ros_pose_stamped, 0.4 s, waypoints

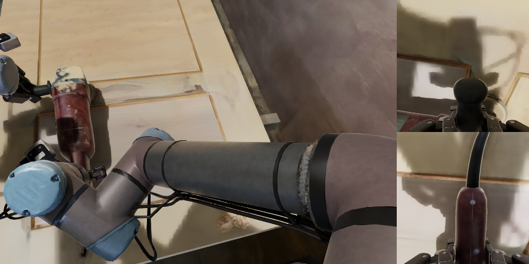R 382 139 77, 42 -2 -91, -6 100 -5, 40. L 649 245 100, 7 -46 -89, 99 15 -1, 33. Camera 79 6 753, 48 -23 -85, -25 -96 12
right_pose: {position: {x: 0.3818, y: 0.1395, z: 0.0774}, orientation: {x: -0.034, y: 0.976, z: -0.018, w: 0.215}}
right_gripper: {position: 0.0402}
left_pose: {position: {x: 0.6487, y: 0.2454, z: 0.0998}, orientation: {x: 0.631, y: 0.738, z: -0.158, w: 0.180}}
left_gripper: {position: 0.0330}

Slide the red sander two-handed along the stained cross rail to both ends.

right_pose: {position: {x: 0.3812, y: -0.0338, z: 0.0787}, orientation: {x: -0.033, y: 0.976, z: -0.016, w: 0.216}}
right_gripper: {position: 0.0004}
left_pose: {position: {x: 0.6467, y: 0.0739, z: 0.0980}, orientation: {x: 0.631, y: 0.738, z: -0.158, w: 0.177}}
left_gripper: {position: 0.0005}
